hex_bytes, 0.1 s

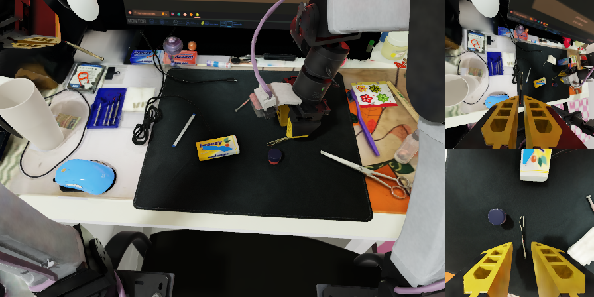R 113 497 403, -26 96 -11, -30 2 95, 27. L -264 269 400, 36 83 43, 93 -35 -9, 7. Camera 544, -3 81 58, 100 4 0

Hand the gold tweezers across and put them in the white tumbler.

8007FD7FB800800800B378107A87DC86D7FB808FEE
